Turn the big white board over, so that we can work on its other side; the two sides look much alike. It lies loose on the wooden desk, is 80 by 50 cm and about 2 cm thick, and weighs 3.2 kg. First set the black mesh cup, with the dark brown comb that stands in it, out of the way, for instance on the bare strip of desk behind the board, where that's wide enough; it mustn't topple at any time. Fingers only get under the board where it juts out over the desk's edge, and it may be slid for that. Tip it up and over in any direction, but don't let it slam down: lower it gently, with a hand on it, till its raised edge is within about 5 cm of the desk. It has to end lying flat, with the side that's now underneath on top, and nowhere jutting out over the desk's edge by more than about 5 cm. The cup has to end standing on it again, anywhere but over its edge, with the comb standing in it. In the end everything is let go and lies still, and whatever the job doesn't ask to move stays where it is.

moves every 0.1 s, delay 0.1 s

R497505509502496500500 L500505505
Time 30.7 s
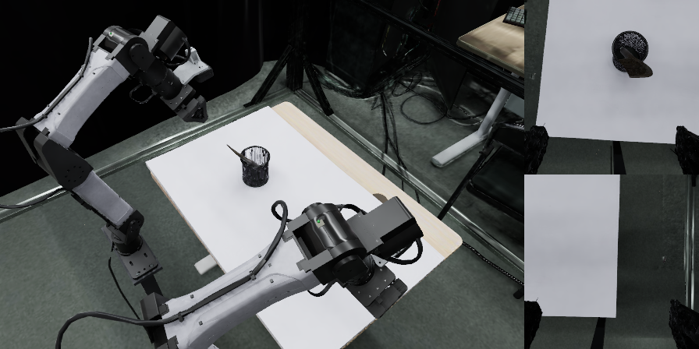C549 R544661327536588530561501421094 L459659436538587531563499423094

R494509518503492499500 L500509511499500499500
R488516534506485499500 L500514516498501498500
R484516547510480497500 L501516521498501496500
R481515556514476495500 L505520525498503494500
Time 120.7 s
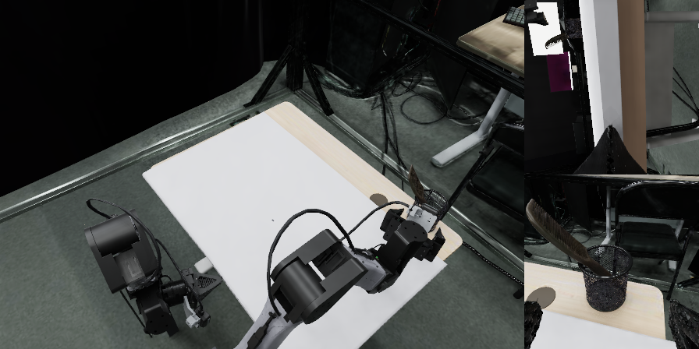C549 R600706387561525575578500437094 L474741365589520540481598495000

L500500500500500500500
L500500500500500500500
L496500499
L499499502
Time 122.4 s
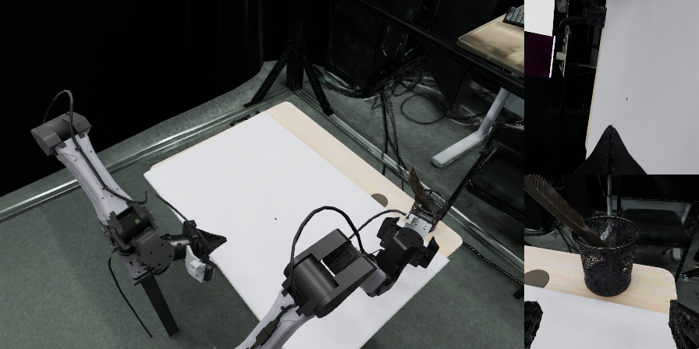C549 R601720390559530575578501438094 L479706377586534538480591465000

R510499515503501496500 L499474534490506516500
R511498515503500495500 L493479539487501512500
R511498515503500495500 L490479541484498509500
R510498515503500495500 L492475541482496505500
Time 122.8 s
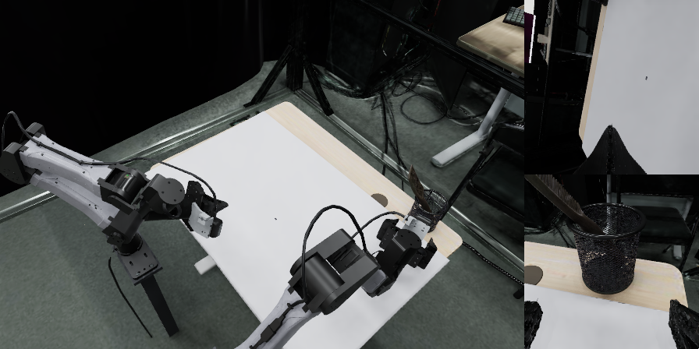C549 R603725392560530575578501437094 L478695395579547540474584452000

R509496515502500496500 L495470538481496502500
R508494514502500496500 L498468534481497500500
R508493513503500496500 L502472523484501499500
R508495512502501496500 L506479514487504499500
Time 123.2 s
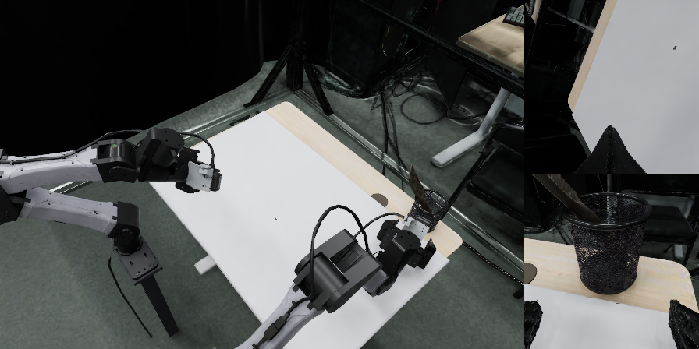C549 R604729394560529575578501437094 L473686414570556545485573434000

R507494511502501496500 L509488500491508498500
R506491510502500496500 L510490494495509497500
R505486509503500496500 L511489492498508496500
R506484508503500496500 L511487494500507496500
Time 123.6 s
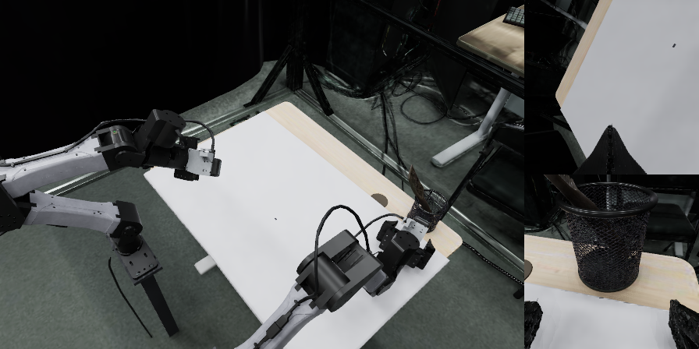C549 R604731395560530574578501437094 L472686416568562540484566426000

R505484508503500496500 L510486497501506495500
R505485508503500496500 L511485497501506495500
R504487506502500497500 L510487499502504496500
R502493504 L508489500502503496500
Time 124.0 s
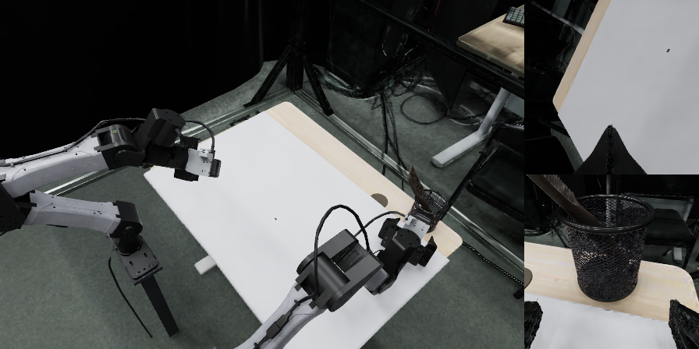C549 R606729396561527575578500437094 L473685415570561537481565426000

R500498502 L505493501502501497500
L504494501501501497500
L502496502
L501497502
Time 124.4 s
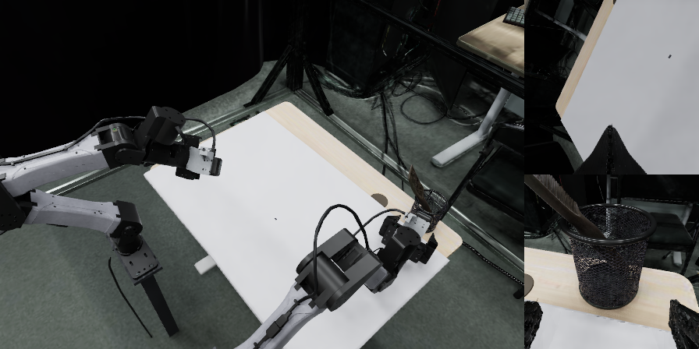C549 R606728397561526575578499437094 L474683415572560535481566427000

L500498501
hold
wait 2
R504503504
R508505509
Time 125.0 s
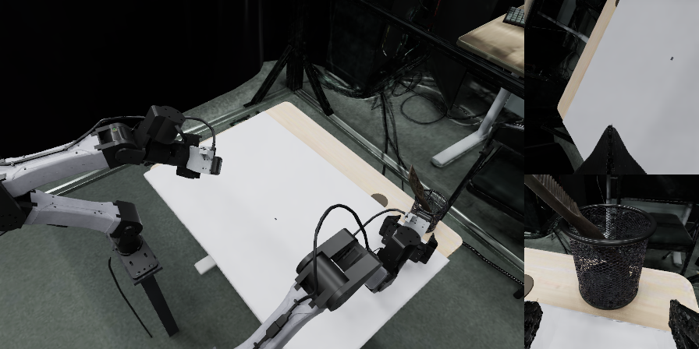C549 R606727397561526575578499437094 L475682415573559536482566428000

R511508513
R510515513
R509517512498500503500
R509517512497500504500
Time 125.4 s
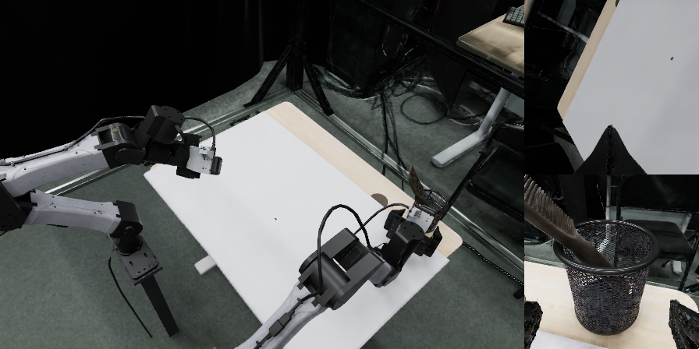C549 R610726402561522576578498437094 L475682415573559536482566428000

R510515512497501504500
R510514512497501504500
R510514512497501504500
R510516512497500504500
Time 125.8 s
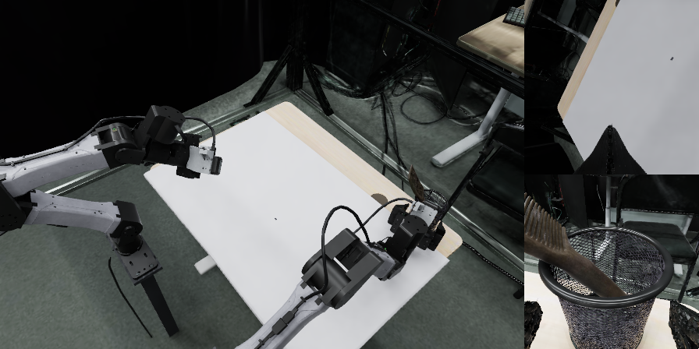C549 R614726407562521576578498437094 L475682415573559536482567428000

R510517512497500505500
R510518512496500505500
R509518511496500505500
R509518511496500505500
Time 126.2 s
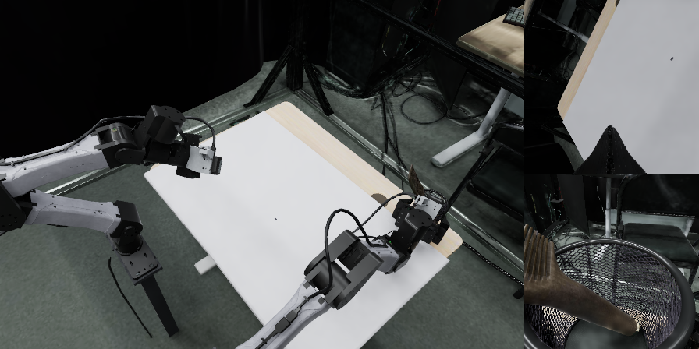C549 R619727412562521576578498437094 L475682415573559536482567428000

R505518506496501505500
R501518502496501505500
R498518498496501505500
R498515498497500504500
